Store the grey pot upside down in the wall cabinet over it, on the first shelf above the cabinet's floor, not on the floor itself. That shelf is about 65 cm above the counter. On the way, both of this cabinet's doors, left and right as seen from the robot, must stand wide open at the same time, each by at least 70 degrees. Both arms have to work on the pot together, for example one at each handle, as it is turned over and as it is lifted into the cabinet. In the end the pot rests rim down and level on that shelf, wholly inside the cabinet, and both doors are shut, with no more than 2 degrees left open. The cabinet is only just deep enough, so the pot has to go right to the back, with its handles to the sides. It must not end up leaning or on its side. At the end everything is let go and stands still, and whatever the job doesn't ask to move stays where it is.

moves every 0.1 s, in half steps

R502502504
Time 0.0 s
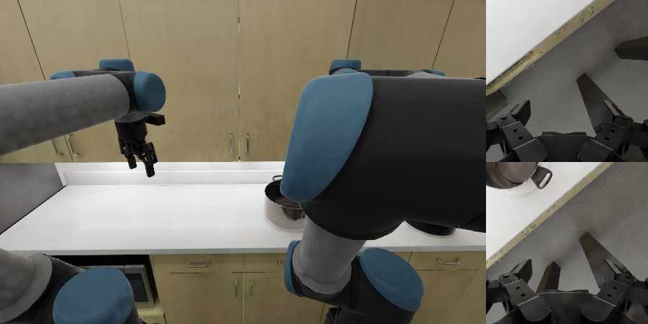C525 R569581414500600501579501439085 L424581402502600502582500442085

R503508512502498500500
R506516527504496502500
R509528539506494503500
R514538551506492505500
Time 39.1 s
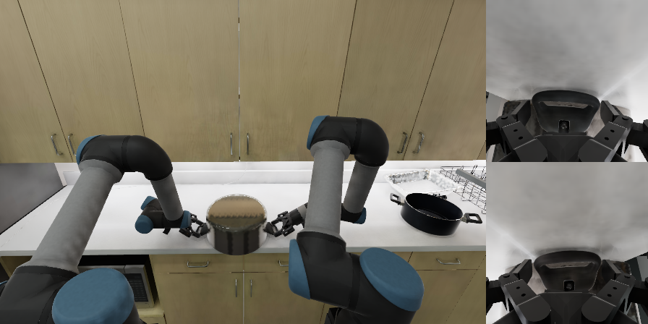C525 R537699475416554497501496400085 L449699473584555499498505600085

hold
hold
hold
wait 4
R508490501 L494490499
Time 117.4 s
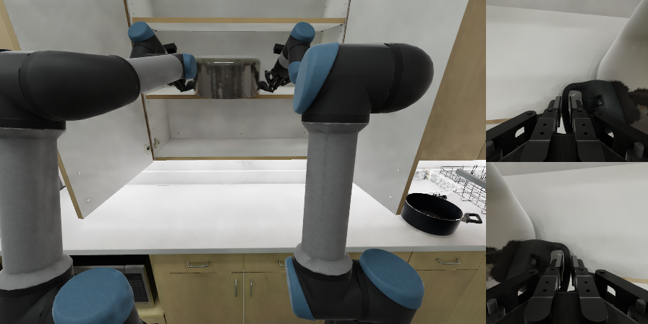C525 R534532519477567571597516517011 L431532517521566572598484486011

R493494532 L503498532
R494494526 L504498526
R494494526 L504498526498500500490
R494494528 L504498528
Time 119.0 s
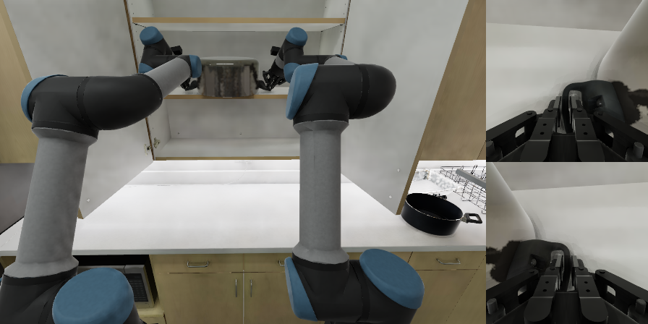C525 R534534541477567571597516517011 L431533539521567572598484487011

R494494526 L504498526
R494496528 L504500528
R493496532 L503500532
R493496532 L503498532
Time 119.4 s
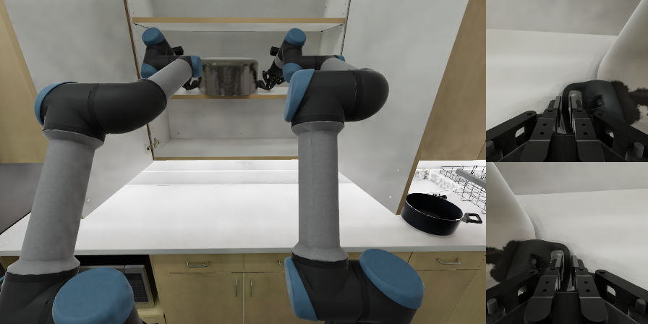C525 R533534547477567571597516517011 L430533545521567572598484487011

R493496532 L503498532
R493496530 L503498532
R494496526 L502500528
R494498522 L502500522
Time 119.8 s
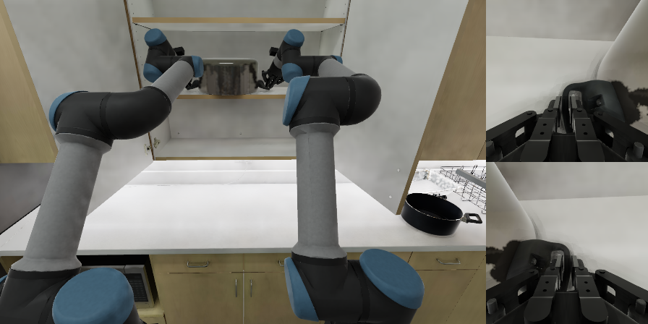C525 R533534552477567571597516517011 L430534550521567572598484487011

R494498518 L502500518
R495496514 L503498514
R495494510 L503498510
R495494506 L503496506
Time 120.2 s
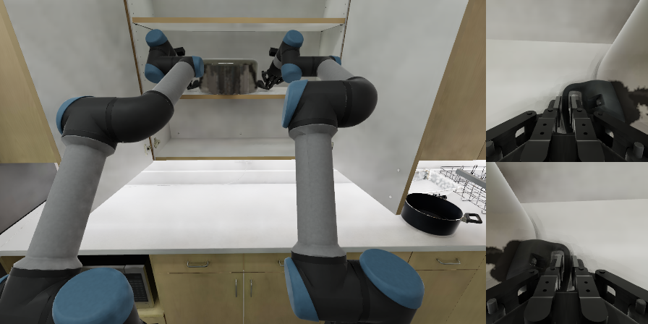C525 R533535555477567571597516517011 L430534553521567572598484487011

R496494504 L502496504
R496492500500498500514 L502494502500502500514
R496490500500498500505 L502494500500502500505
R496486498500498500505 L502488498500502500505
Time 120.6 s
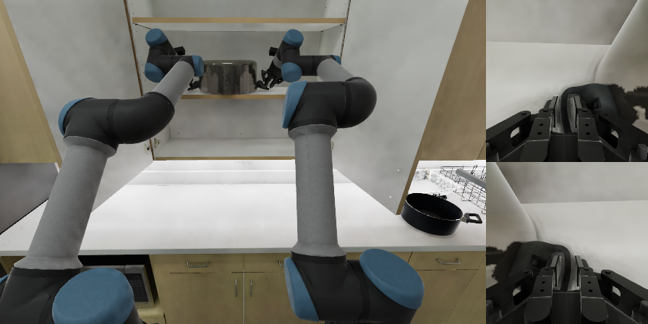C525 R533534555476567570597516517018 L430533553522567571598484486018

R498482498 L500486498
R501478492 L499482494
R503476488502500500500 L497482490502500500500
R506474482504500500500 L495480484
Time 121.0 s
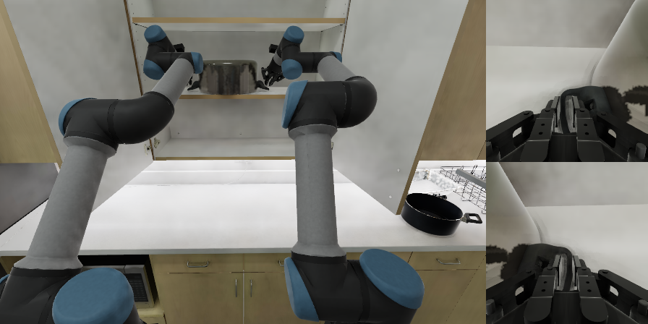C525 R533531554476567570597516518015 L430530552522566572598484485016

R506470478 L496474480504498500500
R506476482504500500500 L496478482
R508476481504500500509 L494480479504500500509
R510476479504500500509 L494480477502500500509
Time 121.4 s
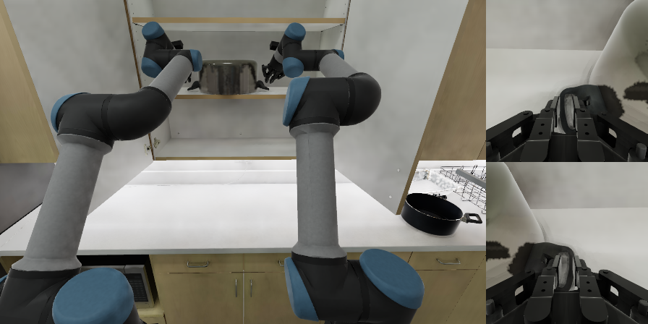C525 R533527551475565572597516518020 L430527549522565573598484485020

R510478481502502500508 L494484481502500500507
R507486491 L495490490
R506492497 L498496496
R504492496 L498496496
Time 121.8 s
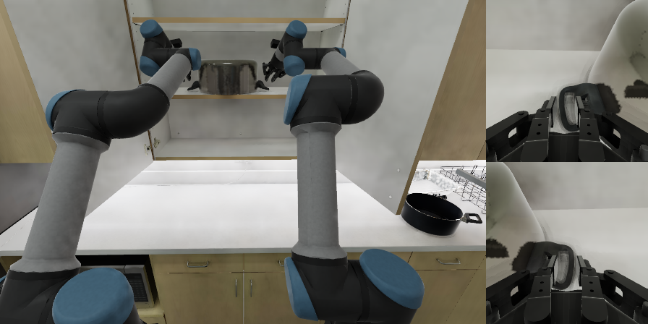C525 R534526549476565572597516518024 L429525548522564573598484485024

R504494496 L498496498
R504494496 L498498498
R504494498
R502496498
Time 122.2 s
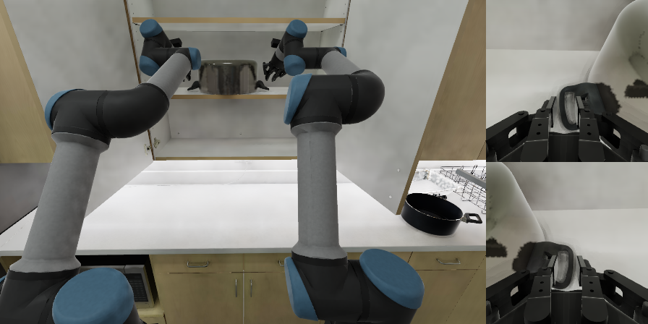C525 R534525549476565572597516518024 L429525547522564573598484485024

hold
hold
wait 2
L496496496
L492488479498502502500
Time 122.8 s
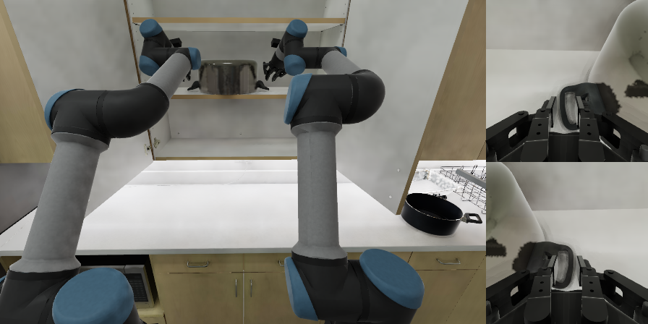C525 R534525549476565572597516518024 L429525547522564573598484485024

L482478454498504504500
L472466427495508508500
L464460403495510510500
L459454376493514511500
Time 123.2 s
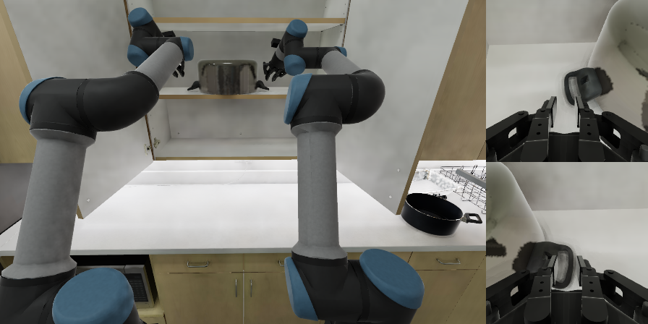C525 R534525549476565572597516518024 L424519533522568570597488481024

L455458352493514513500
L453462327493516513500
L455472305493518515500
L456484285491520513500
